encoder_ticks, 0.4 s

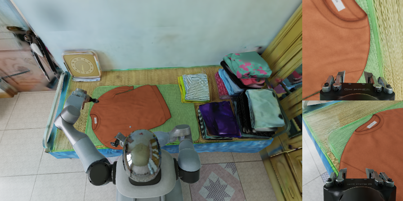R joints -13 81 -64 105 82 -33 50, 299 269 74, 33 60 -73, 83 -55 -8, 47. L joints 142 53 -53 -46 66 -22 -29, 675 442 69, 39 -15 -91, 34 94 -1, 47. Camera -105 -26 1368, 50 -2 -86, -6 -100 -1
1896,2968,1321,3243,2977,1677,2621,47,3665,2651,1443,1523,2794,1798,1721,47

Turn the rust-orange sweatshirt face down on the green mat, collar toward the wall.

1901,3050,1258,3164,2947,1714,2580,47,3763,2747,1483,1693,2892,1887,1649,47
